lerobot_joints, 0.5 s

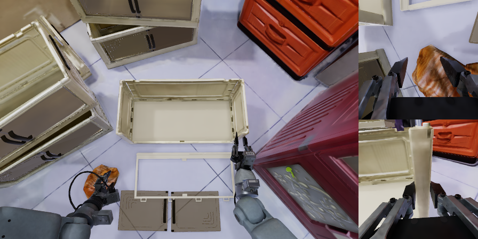R joints -53 49 -30 73 47 31 28, 527 -263 150, 96 5 -26, 6 -100 0, 25. L joints 6 -44 113 -99 -47 24 -51, 306 260 60, 59 -2 -81, -80 -16 -58, 59. Camera 323 -36 1016, 27 3 -96, 9 -100 0
{"right_j1.pos": -53.2, "right_j2.pos": 49.0, "right_j3.pos": -30.4, "right_j4.pos": 73.3, "right_j5.pos": 46.9, "right_j6.pos": 30.7, "right_j7.pos": 27.8, "right_grip.pos": 24, "left_j1.pos": 5.9, "left_j2.pos": -43.9, "left_j3.pos": 113.5, "left_j4.pos": -99.3, "left_j5.pos": -46.7, "left_j6.pos": 24.1, "left_j7.pos": -50.7, "left_grip.pos": 58}

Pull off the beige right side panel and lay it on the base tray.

{"right_j1.pos": -53.2, "right_j2.pos": 49.0, "right_j3.pos": -30.4, "right_j4.pos": 73.3, "right_j5.pos": 46.9, "right_j6.pos": 30.7, "right_j7.pos": 27.8, "right_grip.pos": 0, "left_j1.pos": 5.4, "left_j2.pos": -44.0, "left_j3.pos": 113.6, "left_j4.pos": -99.4, "left_j5.pos": -46.9, "left_j6.pos": 24.2, "left_j7.pos": -50.1, "left_grip.pos": 94}
